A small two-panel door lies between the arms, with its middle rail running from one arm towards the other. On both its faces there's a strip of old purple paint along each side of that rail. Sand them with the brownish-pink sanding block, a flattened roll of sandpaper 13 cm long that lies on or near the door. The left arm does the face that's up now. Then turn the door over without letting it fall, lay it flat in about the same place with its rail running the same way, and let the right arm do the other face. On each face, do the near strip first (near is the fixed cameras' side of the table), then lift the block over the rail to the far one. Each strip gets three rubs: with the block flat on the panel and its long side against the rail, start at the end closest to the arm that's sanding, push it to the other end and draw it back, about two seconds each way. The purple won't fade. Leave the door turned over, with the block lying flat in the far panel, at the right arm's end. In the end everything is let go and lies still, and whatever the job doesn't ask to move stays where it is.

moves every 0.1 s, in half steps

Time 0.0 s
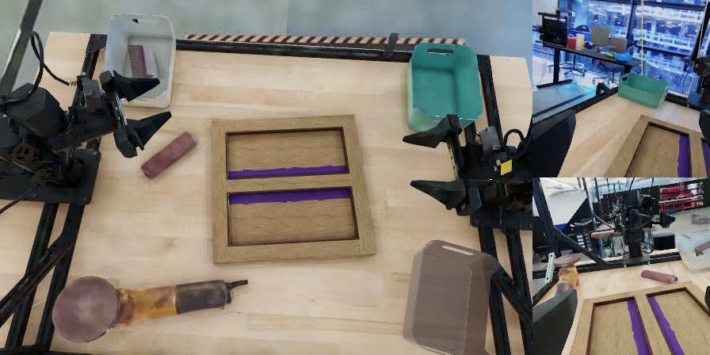C568 R561646314400500504504513599080 L457645345592497538537483409080

R501510503501498494476 L497510496499498506486
R499520506503498486476 L494518495496494513486
R498546513506496470485 L484538488492488525492
R498568517508492457500 L476550481488482534500
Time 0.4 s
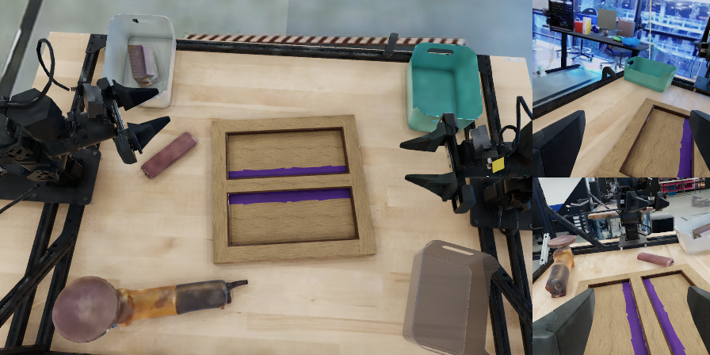C568 R561652316401514502504510599057 L455650343590510542544485411067

R498584521509490446500 L469564480486478542500
R499588520508488444500 L468566480484476546500
R500586522510490444500 L469568476484478546500
R500584522510490444500 L469566478485478544500
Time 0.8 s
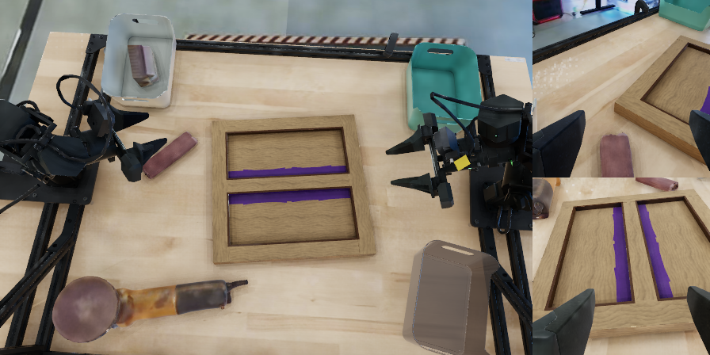C568 R561669320414550497499504600057 L449664338574542552561491421067

R502572519508492453500 L474556480488482539500
R501558516505492462500 L478544482491484531500
R501538512503496475500 L486528488494490521500
R499522506503498486500 L490518493496494513500
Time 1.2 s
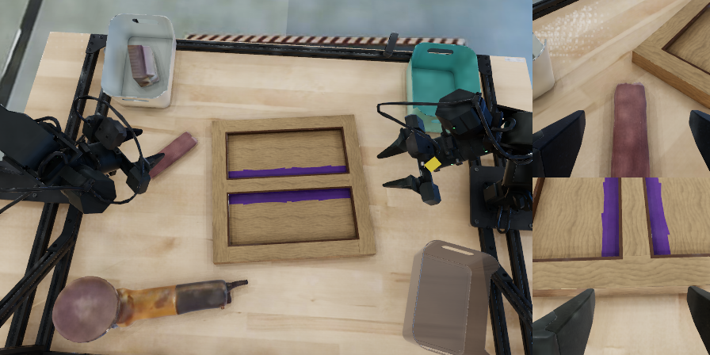C568 R562680323429570496495501600057 L445672335559559555569500427067

R501510503502498492500 L496510498499498506500
R502506501 L498504499
hold
hold
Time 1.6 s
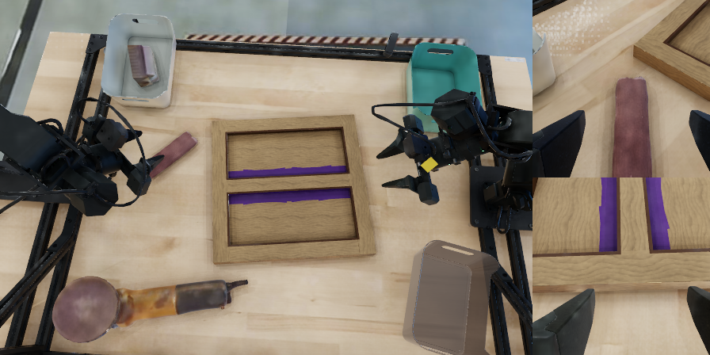C568 R562681323430572496495501600057 L445673335557560555569501427067

hold
hold
R489508499 L503512504
R476514499 L504524504497502501500
R459522498501498503500 L509546509
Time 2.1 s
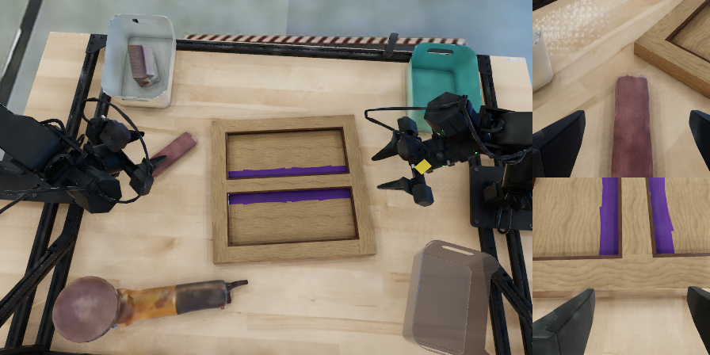C568 R559683323431572495494501600057 L446677336558561555569500428067

R447528498 L512562512496504504500
R457526501 L513562515
R470520501 L513552513
R487516498 L513538509
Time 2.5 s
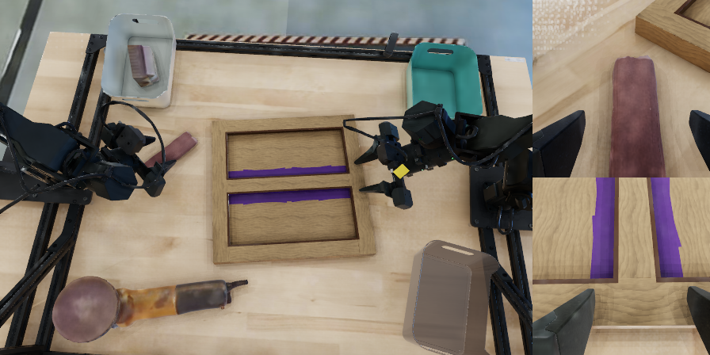C568 R552688323430572495494500600057 L448688338557563553568500427067

R495510497 L512528508
R500510500 L508520506
R500510500 L506516505
R500510500 L503510504
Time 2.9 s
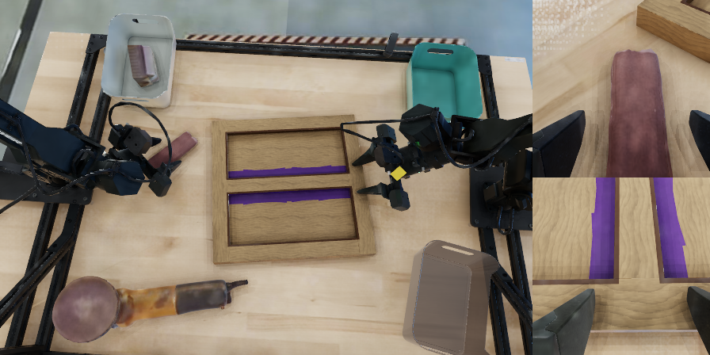C568 R551690323430571495494500600057 L450692339557563553568500427067

R500508500
R500504500
R503504499
R503504499
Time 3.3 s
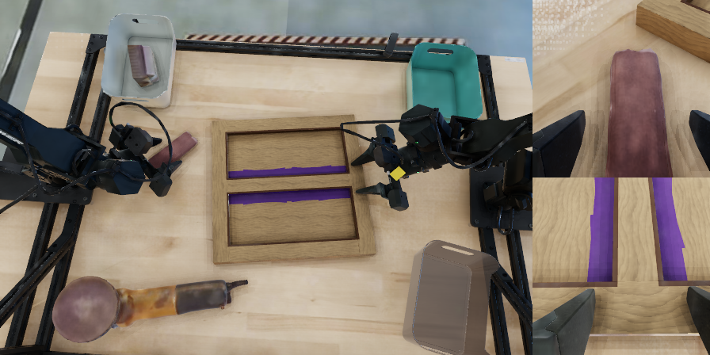C568 R551690323429571496494500600057 L450692340557563553568500427067

R503504499
R503504499
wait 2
R503504499
hold
R503504499
hold
R504502497
R505504498
hold
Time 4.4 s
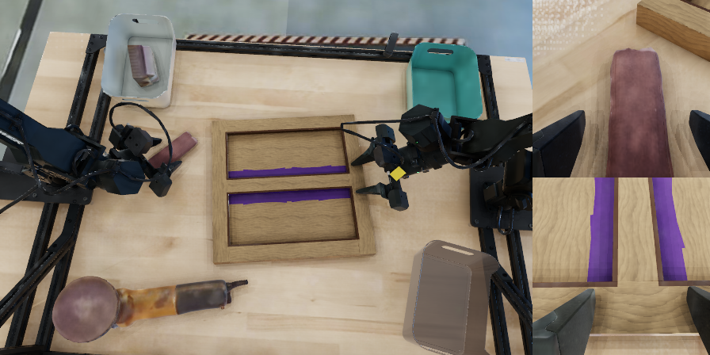C568 R551690323429571496494500600056 L450692340557563553568500427067

hold
R503504499
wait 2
L500500500500500500460
L500500500500500500460
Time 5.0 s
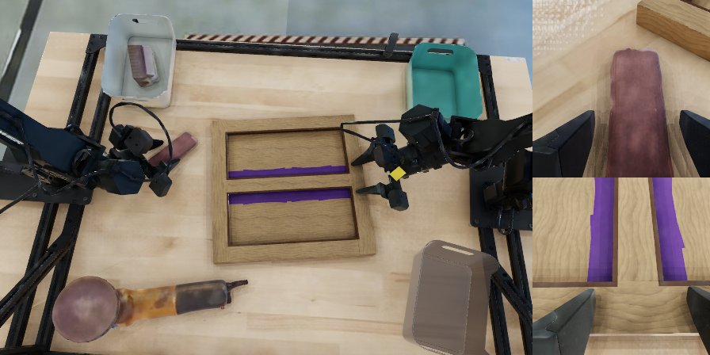C568 R551690323429571496494500600056 L450692340557563553568500427046

L500500500500500500460
L500500500500500500463
L500500500500500500463
L500498500498500499463
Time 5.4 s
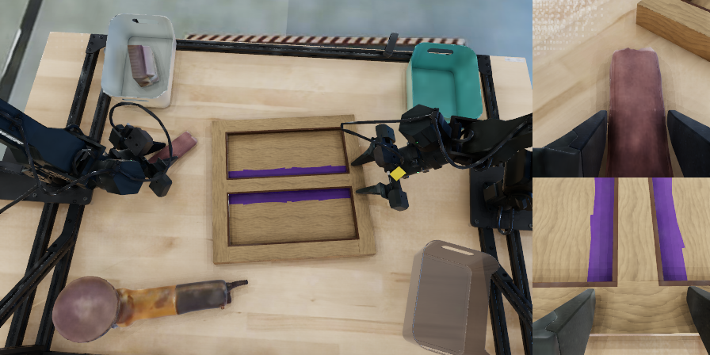C568 R551690323429571496494500600056 L450692340557563553568500427038

L500484500
R500502500 L500470500
R501504498 L512450495500504500490
R503506499 L520442487500508500490
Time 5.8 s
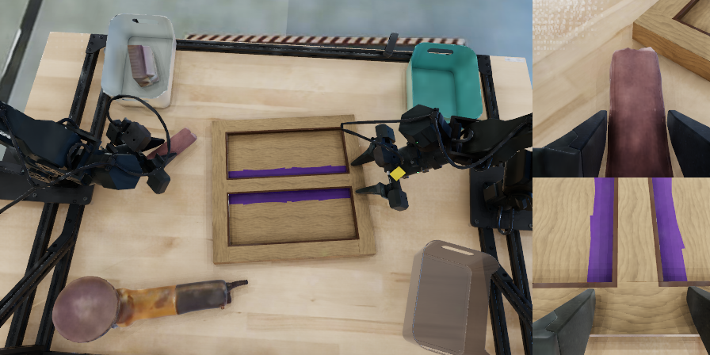C568 R550690323429570496494500600056 L451685339558563552567500425038

R502504501 L549452473500518500490
L572468462501526498490
L597482448501534498490
L608490440500540500490
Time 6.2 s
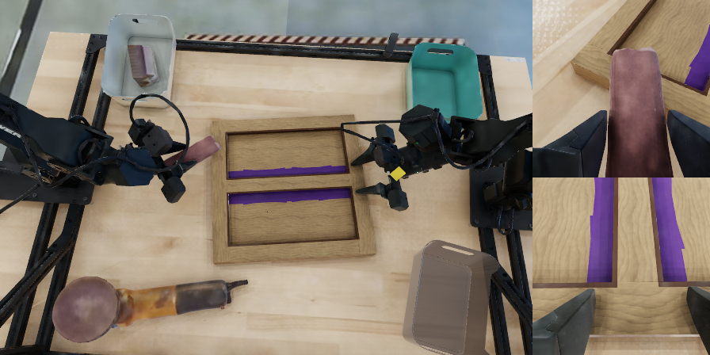C568 R550690323429570496494500600056 L466680331566563540551500414038

L614494436500542500490
L614496436501542498490
L613498438499540497490
L611498439498540499490
